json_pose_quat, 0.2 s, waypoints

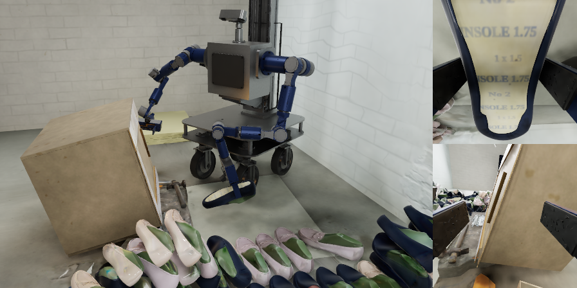R 392 -321 329, 72 70 3, 69 -71 13, 86. L 311 247 134, -23 17 -96, -62 -79 0, 80. Camera 1574 1257 960, -70 -63 -34, -67 74 0
{"right": {"position": [0.392, -0.321, 0.329], "rotation": [0.225, -0.627, -0.303, -0.682], "gripper": 0.086}, "left": {"position": [0.311, 0.247, 0.134], "rotation": [0.045, -0.935, 0.323, 0.139], "gripper": 0.080}}

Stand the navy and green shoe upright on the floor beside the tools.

{"right": {"rotation": [0.226, -0.626, -0.303, -0.682]}, "left": {"position": [0.318, 0.238, 0.167], "rotation": [0.044, -0.949, 0.260, 0.175], "gripper": 0.039}}
